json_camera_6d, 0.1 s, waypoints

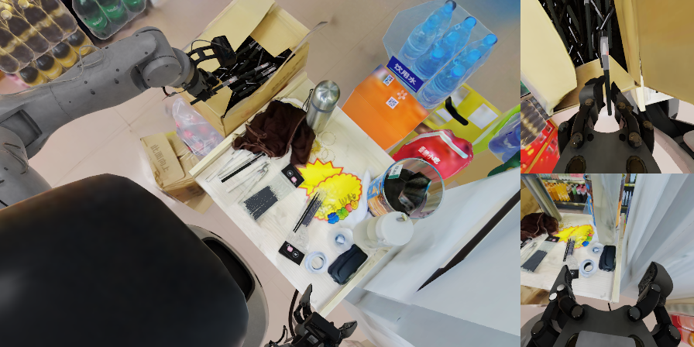R 172 297 909, 60 -70 40, 78 61 -11, 121. L -127 -213 1007, 34 7 94, 46 86 -23, 8. Camera 1083, -1 -19 -98
{"right": {"position": [0.172, 0.297, 0.909], "rotation": [0.165, -0.379, -0.910, 0.784, 0.610, -0.112], "gripper": 0.121}, "left": {"position": [-0.127, -0.213, 1.007], "rotation": [0.818, -0.514, -0.259, 0.463, 0.855, -0.232], "gripper": 0.008}}

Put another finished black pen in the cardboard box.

{"right": {"position": [0.172, 0.297, 0.909], "rotation": [0.165, -0.379, -0.910, 0.784, 0.610, -0.112], "gripper": 0.121}, "left": {"position": [-0.098, -0.239, 1.011], "rotation": [0.815, -0.519, -0.258, 0.470, 0.852, -0.230], "gripper": 0.000}}
